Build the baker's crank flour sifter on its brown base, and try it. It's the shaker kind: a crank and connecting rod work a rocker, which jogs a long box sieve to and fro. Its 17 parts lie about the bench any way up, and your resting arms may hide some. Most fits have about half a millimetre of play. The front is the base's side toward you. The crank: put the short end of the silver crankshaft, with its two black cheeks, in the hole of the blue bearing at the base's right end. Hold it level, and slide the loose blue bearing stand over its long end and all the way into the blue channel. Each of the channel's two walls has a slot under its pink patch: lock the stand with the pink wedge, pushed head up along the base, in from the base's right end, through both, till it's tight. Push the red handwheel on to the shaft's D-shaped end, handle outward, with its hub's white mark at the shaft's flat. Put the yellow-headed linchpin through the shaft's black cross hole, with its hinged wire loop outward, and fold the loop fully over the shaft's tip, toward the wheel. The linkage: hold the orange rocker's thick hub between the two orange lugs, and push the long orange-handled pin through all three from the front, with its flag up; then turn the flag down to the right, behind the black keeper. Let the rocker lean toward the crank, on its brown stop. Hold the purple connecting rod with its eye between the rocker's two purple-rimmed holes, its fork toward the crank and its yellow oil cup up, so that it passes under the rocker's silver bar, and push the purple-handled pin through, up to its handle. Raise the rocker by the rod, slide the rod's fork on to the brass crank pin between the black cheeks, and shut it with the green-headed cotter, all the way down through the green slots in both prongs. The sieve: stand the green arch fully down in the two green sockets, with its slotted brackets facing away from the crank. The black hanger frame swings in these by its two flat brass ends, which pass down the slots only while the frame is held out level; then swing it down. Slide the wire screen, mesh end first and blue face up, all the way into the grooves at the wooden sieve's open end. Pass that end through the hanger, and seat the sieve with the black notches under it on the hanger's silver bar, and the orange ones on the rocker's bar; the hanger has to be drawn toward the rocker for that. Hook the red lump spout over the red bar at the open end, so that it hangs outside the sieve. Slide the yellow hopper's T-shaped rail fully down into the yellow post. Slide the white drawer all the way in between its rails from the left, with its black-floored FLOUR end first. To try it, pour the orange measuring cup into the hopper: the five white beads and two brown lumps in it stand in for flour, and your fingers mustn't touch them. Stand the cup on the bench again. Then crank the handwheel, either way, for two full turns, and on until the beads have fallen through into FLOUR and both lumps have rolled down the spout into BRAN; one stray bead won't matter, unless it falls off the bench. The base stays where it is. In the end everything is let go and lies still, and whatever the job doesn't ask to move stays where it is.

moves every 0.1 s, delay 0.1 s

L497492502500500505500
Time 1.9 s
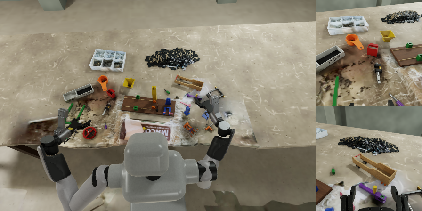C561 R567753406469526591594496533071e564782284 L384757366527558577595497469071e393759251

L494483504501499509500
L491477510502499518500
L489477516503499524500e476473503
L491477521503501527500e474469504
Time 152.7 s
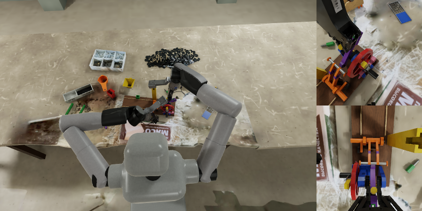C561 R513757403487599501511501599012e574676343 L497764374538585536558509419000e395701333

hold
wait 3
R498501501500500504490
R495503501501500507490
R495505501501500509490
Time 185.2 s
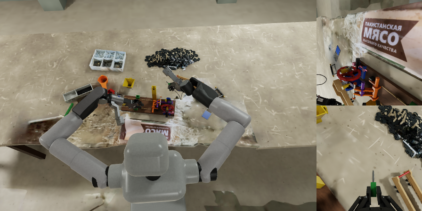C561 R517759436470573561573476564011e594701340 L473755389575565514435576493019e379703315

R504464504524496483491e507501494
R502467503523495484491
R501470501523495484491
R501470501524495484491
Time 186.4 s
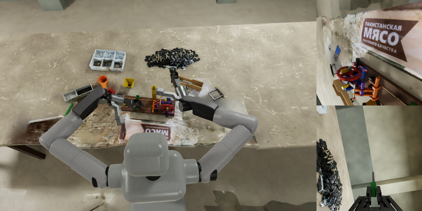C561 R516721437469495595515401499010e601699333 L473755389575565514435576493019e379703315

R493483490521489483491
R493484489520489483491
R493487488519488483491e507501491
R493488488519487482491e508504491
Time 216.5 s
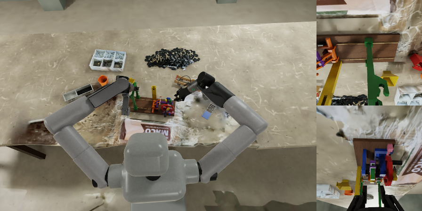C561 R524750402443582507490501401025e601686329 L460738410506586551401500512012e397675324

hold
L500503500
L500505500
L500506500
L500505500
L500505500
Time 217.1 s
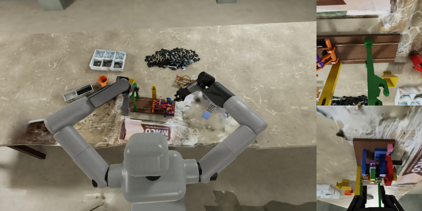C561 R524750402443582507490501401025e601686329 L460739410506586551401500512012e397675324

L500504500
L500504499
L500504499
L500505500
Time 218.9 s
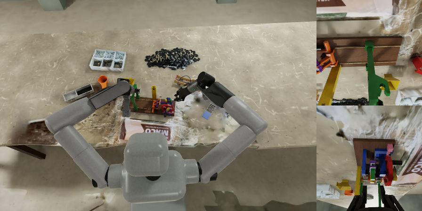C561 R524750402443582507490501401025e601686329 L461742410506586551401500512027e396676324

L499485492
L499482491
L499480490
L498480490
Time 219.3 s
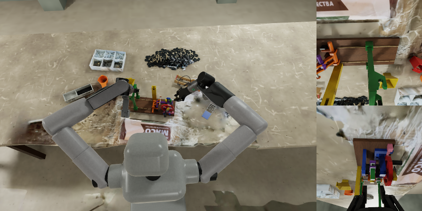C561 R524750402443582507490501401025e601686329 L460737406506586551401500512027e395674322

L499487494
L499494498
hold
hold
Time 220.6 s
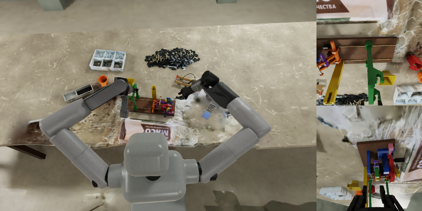C561 R531746404446583515472498404025e604686324 L460733404506586551401500512027e395673320

R533498507496528500500
R534501507495528500500
R534501507495528500500
R531502507496526500500
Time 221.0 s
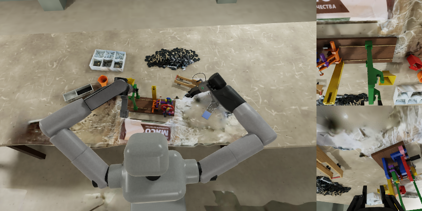C561 R545746407456585529435493424025e609689318 L460733404506586551401500512027e395673320

R528505506496524500500
R526506505496523499500
R526506505496522499500
R526507505496521499500e498490497
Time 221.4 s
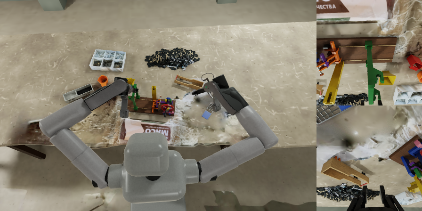C561 R556747411469587538413490452025e612692316 L460733404506586551401500512027e395673320

R528507506496522499500e497486498
R530505508496523498500
R529505508496524499500
R532508508496526498500
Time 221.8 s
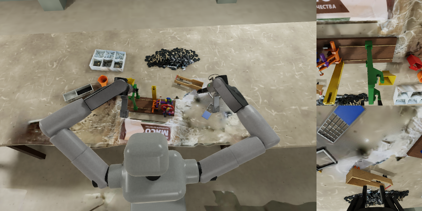C561 R567750413482590540402488484025e611688316 L460733404506586551401500512027e395673320

R534509508495528498500e496501508
R535510508495529498500e497507512
R533514508495528500500
R533516507494528499500
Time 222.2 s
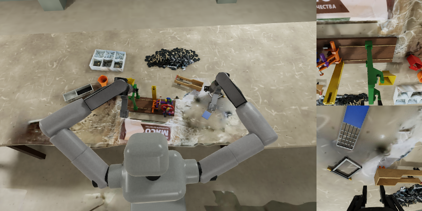C561 R581754417500592538404490526025e608687319 L460733404506586551401500512027e395673320

R535516508494529499500
R535518508494529499500e489507522
R536519508494529498500e487511525
R531523508495527499500
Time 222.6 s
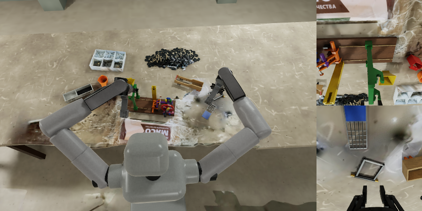C561 R595759421515595527423494564025e604688326 L460733404506586551401500512027e395673320

R530525508495525499500
R525525506496519499500
R520525505497512499500
R510516502498506499500
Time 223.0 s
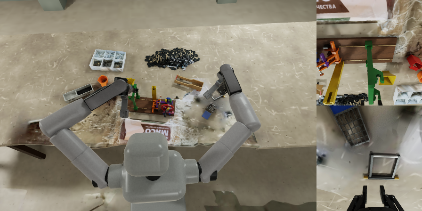C561 R606768424523596516447498584025e598691335 L460733404506586551401500512027e395673320

R504507500
hold
hold
hold
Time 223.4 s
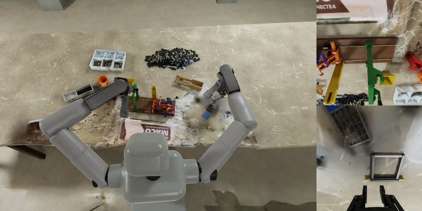C561 R607771425524596514450500586025e596693337 L460733404506586551401500512027e395673320

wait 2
R500503500
R501506500
R502514501
R503519502
R503523501
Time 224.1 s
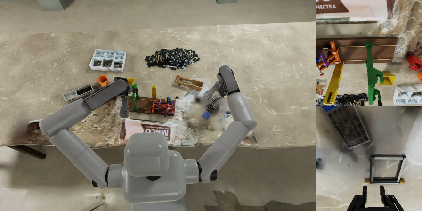C561 R608774425524596515450499586025e596695338 L460733404506586551401500512027e395673320

R503523502
R504519501500500499487
R504516501500500499487
R503512501500500500491
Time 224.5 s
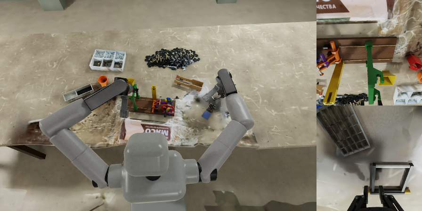C561 R609782426525596515450500586018e595698340 L460733404506586551401500512027e395673320

R503510501
R502505501
R500502500
R500501500500499500495e502505499
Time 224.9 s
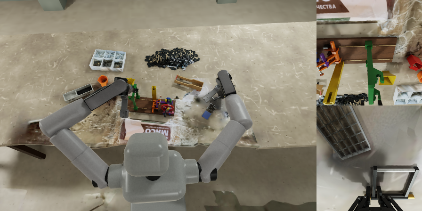C561 R610785426525596514450500587012e594700340 L460733404506586551401500512027e395673320

R500502500500499500495e502506500
R499503500500500501491
R499501500500500501494
R499501499499500500495
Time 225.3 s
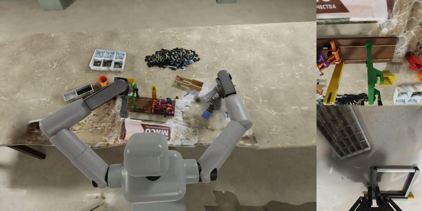C561 R610785427525596515450500586006e595701340 L460733404506586551401500512027e395673320

R499501499499500500495
hold
hold
hold
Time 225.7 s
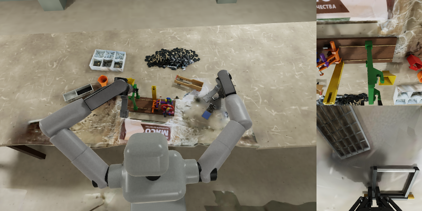C561 R610785427525596514450500586006e594701340 L460733404506586551401500512027e395673320

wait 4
R500494499
R500487499
R501479501
R501475503
R501477503
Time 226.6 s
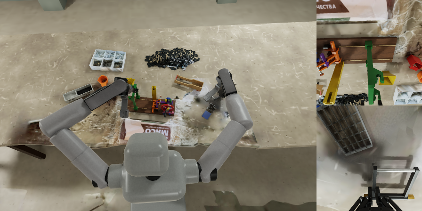C561 R610781426525596513449501586006e595699340 L460733404506586551401500512027e395673320

R501481503
R501488502
R501493502
R502496502
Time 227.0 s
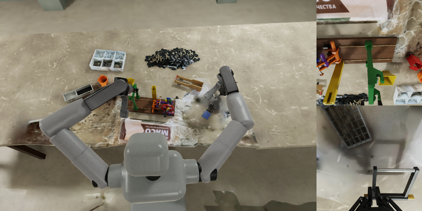C561 R610776426525596513449501586006e595697339 L460733404506586551401500512027e395673320

R502496502
R502496502
R501497501
R501497501
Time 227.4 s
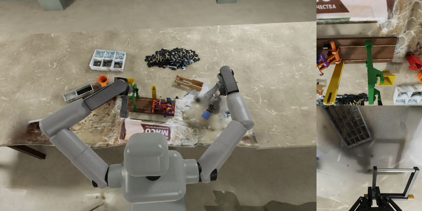C561 R610776426524596513449501586006e595697339 L460733404506586551401500512027e395673320

R501497501
R502496502
R502496502
R501497501
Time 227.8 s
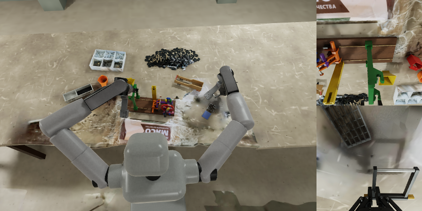C561 R610776426524596514449501586006e595697339 L460733404506586551401500512027e395673320

R501498501
R501498501
R501498501
R501498501
R498493500501499501495 L501490496498499497500
R494488499 L501480492496497493500
R481478499506495503495 L501475491492493487500
R468471499511492506495 L501477490489490482500
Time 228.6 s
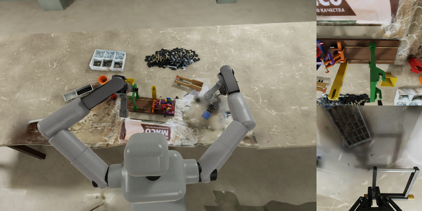C561 R608773426523596516448499585006e597696337 L461729401511588546401508509027e394672318

R455466497515488509495 L500480492487488480500
R447464497518486510495 L501483493486488478500e493498490
R442465495519485511495 L501486495486487478500e493499491
R441467495519485512495 L500487495485486479500
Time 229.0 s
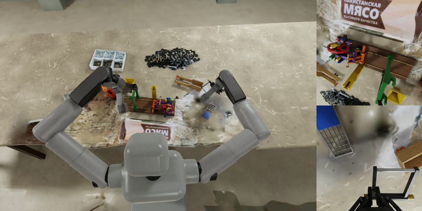C561 R589761424507592538436475572006e607693323 L463721396533589532408538489027e391672314

R441470494519485512495 L501488495484487479488
R442471494519485511495 L501490497484487479488
R441472493519485511495 L502492498484487479492
R441473493519485511495 L503492497484487479500
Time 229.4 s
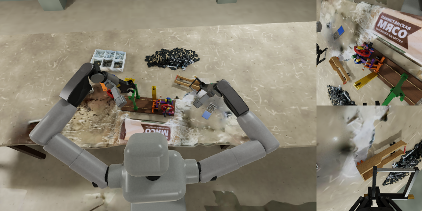C561 R565749422481578560429447547006e615697312 L465716394556580521428559463016e387675312

R441475492519485511495 L504493498484487478500
R441476492519485511495e505516491 L505494499483488478500
R441478492518485511495e503514496 L507498500483489480500
R441481491518485511495 L509500501485489482500
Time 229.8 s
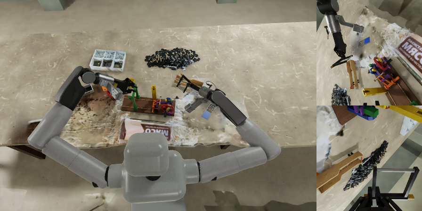C561 R541736419455553572434426512006e618702307 L468711393576563517458567438016e383681310

R441483491518485511495 L514506501489492487500
R440482491517485511495 L518510502492495491500
R439484492517484510495 L512508501495498496500
R438484492518484510495 L504506500
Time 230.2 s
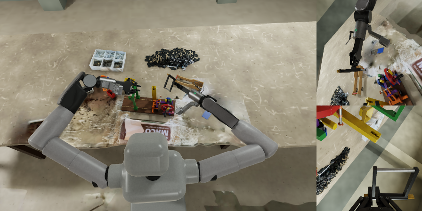C561 R516726416433522571449417477006e616704311 L474712394585550517477564426016e381684310

R443487493516486509495e485508534 L500502500
R447488493515487509495e483511535
R458491495511489508495
R468496497508492505495
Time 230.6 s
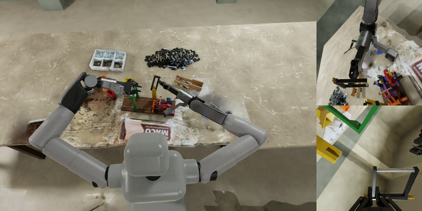C561 R495718412419495558468420449006e610706323 L474713394585550517477563426016e381684311

R484497500505496502495
R494501500
hold
hold
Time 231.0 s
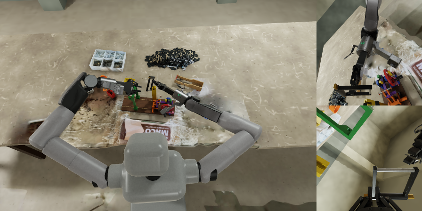C561 R489717411416490553473422443006e607706328 L474713394585550517477563426016e381684311

hold
L509505501
L517509502500501500500
L522513501
L523514502
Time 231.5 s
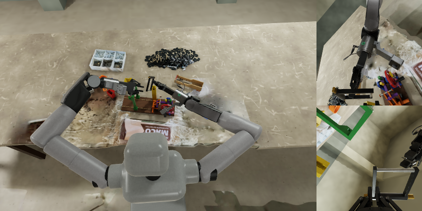C561 R489717411416490553473422443006e607706328 L478715395585550517478563426016e383684313

L520513501
L516512501e505506510
L513509501e503507508
L512506500
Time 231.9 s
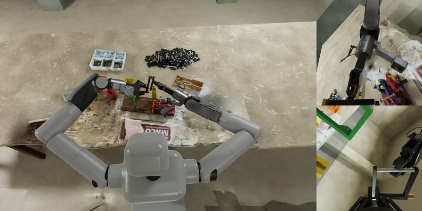C561 R489717411416490553473422443006e607706328 L485720396585551516477563426016e385685317

L507503499
L503501499
hold
hold
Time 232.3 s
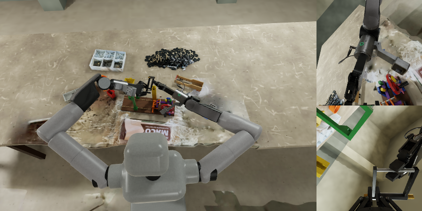C561 R489717411416490553473422443006e607706328 L487721396585551516477563425016e386686318

hold
L500500500501501500484
L500500500501500500484
L500499500500500499493
L500499500500500500495
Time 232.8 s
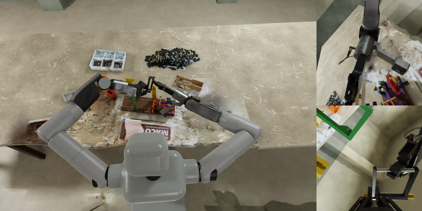C561 R489718411416490553473422443006e607707328 L488721396585550516477563426006e386686318

L500499500500500500495
L500499500500500500495
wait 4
R500500500500500500516
R500500500500500500516
R501501500500500500513
R501501499
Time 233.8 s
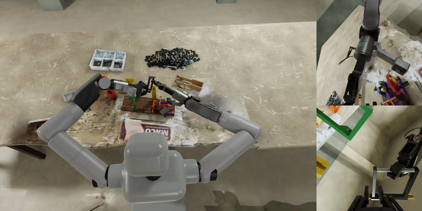C561 R489717411416490553473422443019e607707328 L488721396585550516477563426006e386686318

R506501496
R510502493
R515503491
R518503488
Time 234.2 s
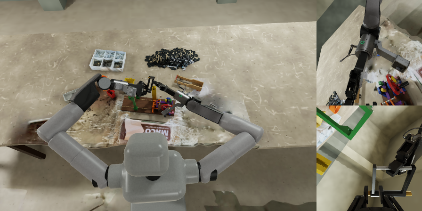C561 R491718410416490553473423443020e609707325 L488721396585550516477563426006e386686318

R520503488
R520503487
R513501492
R505500498
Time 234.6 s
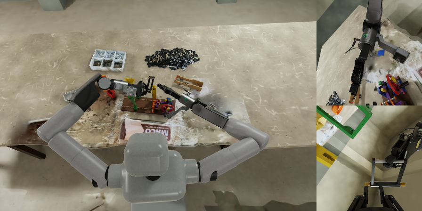C561 R498719405416490553473422443020e613708319 L488721396585550516477563426006e386686318

R501500500
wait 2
R500492498500497499500 L495494503503500503495
R499483495500495499500 L491488506505501505495
R483477502501490499500 L483490511509502510495
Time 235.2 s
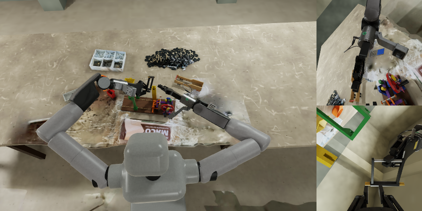C561 R498718404414491550474422443020e613707319 L486720397584552517475564427006e386685318

R465479507500485498500 L478497514512502513495
R455483510500484498500 L475501515513502514495
R453486511500484499500 L474505514512503514495
R461492509499488500500e471501535 L476506513512503514495e500501500
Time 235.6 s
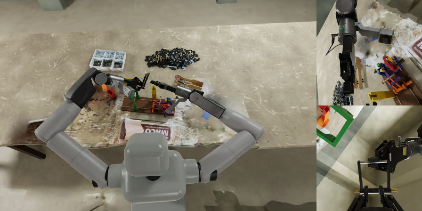C561 R485710406406493532485422439020e606704329 L477719402574564523460569439006e387682317

R470495508499492500500e477504526 L478507512511503513495e499502500
R485500504499496500500 L481506510510504511495
R495500501 L480507510510503512495
L480506509511503513495
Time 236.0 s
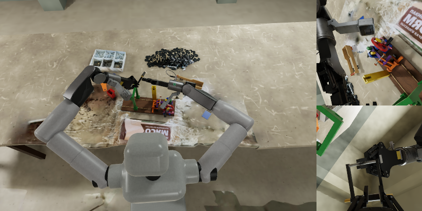C561 R475708408403493523491422438020e598704338 L469721406563572530445568451006e387681317

L481507508511504513495
L479508508511505513495
L478509508512506515495
L476509508514506517495e494506496
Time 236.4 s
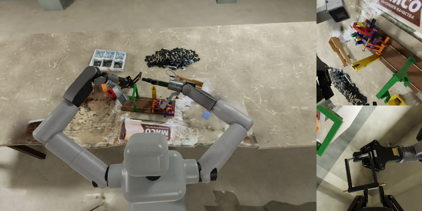C561 R475708408403493523491422438020e598704338 L459724410548578539428561468006e386680315

L475510507514507518495e492508495
L476511506515508519495
L476512506515509520495
L478513502515509521495
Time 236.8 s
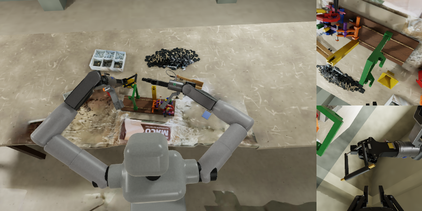C561 R475708408403493523491422438020e598704338 L448728414530580553410542488006e383682312

L477514501516509521495
L482516498514510520495
L484519496512509519495
L491522495509506514495e490517495
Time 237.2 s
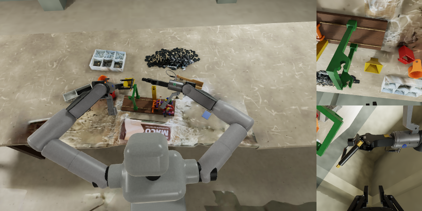C561 R475708408403493523491422438020e598704338 L439733415514573567401512507006e380685308

L495526495505504508495e492518497
L499518497502502503495
L500508498
hold
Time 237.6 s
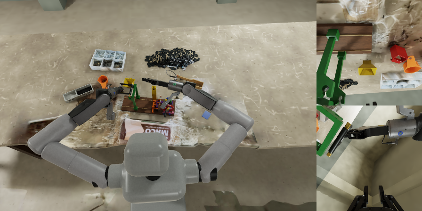C561 R475708408403493523491422438020e598704338 L437740413509570571401501512006e377689307

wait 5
L500505500
L500509500499499501495
L501507499
L502502499
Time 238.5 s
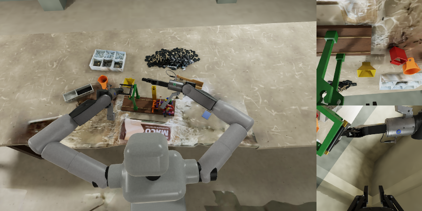C561 R475708408403493523491422438020e598704338 L437742413508570571401500511006e377690307

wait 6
L500500501
L500501501
L500502501
L499504500
L499504500
L500505500
